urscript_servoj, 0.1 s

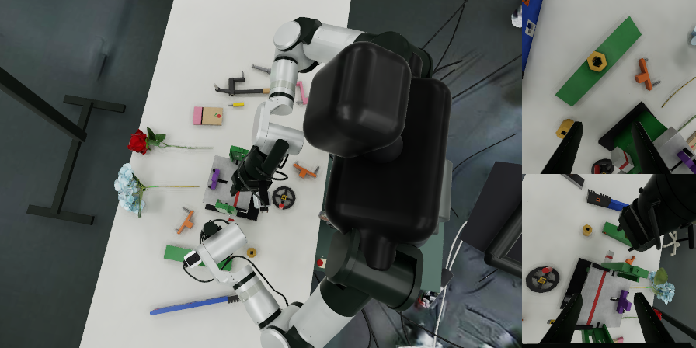R joints -68 -38 70 -121 -37 66 -106, 279 66 232, 25 49 -84, 85 30 43, 69. L joints -32 47 -30 -105 38 79 0, 344 230 125, 20 -3 -98, 72 -67 17, 65. Camera 198 234 1250, 5 -22 -97, -98 -22 0
servoj([-1.1883, -0.6669, 1.2131, -2.1119, -0.6394, 1.1566, -1.8482]) # right
rq_move(54) # right
servoj([-0.5565, 0.8244, -0.5176, -1.8246, 0.6612, 1.3711, 0.0005]) # left
rq_move(65) # left

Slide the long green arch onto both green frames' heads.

rq_move(50) # right
servoj([-0.5338, 0.8784, -0.5926, -1.8088, 0.5701, 1.2380, 0.1703]) # left
rq_move(66) # left
